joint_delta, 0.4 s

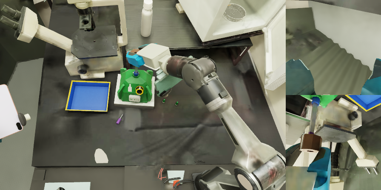R joints 25 84 -88 13 48 -59, 438 -47 304, 65 46 -61, -58 82 0, 38. L joints 33 69 -68 4 57 -116, 300 473 170, 48 30 -82, -83 -12 -54, 25. Camera -2 10 846, 45 -10 -89, -12 -99 5

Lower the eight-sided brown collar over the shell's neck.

R494491539517465474494 L500500500500500500501
